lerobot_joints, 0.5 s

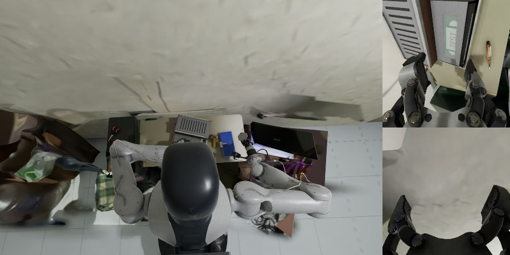R joints -39 7 -14 -121 -150 19 43, 361 -366 160, 95 16 -25, 12 57 81, 120. L joints 17 -66 4 -120 54 -7 -85, 314 8 129, 40 -11 -91, -88 24 -42, 59. Camera 70 -22 1280, 31 0 -95, -5 -100 -2
{"right_j1.pos": -38.7, "right_j2.pos": 6.7, "right_j3.pos": -13.5, "right_j4.pos": -121.4, "right_j5.pos": -149.8, "right_j6.pos": 19.4, "right_j7.pos": 43.1, "right_grip.pos": 99, "left_j1.pos": 17.4, "left_j2.pos": -66.1, "left_j3.pos": 4.0, "left_j4.pos": -120.2, "left_j5.pos": 53.9, "left_j6.pos": -7.1, "left_j7.pos": -84.9, "left_grip.pos": 49}

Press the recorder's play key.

{"right_j1.pos": -38.7, "right_j2.pos": 6.7, "right_j3.pos": -13.5, "right_j4.pos": -121.4, "right_j5.pos": -149.8, "right_j6.pos": 19.4, "right_j7.pos": 43.1, "right_grip.pos": 100, "left_j1.pos": 10.3, "left_j2.pos": -62.6, "left_j3.pos": 8.4, "left_j4.pos": -124.1, "left_j5.pos": 50.4, "left_j6.pos": -4.1, "left_j7.pos": -82.1, "left_grip.pos": 50}
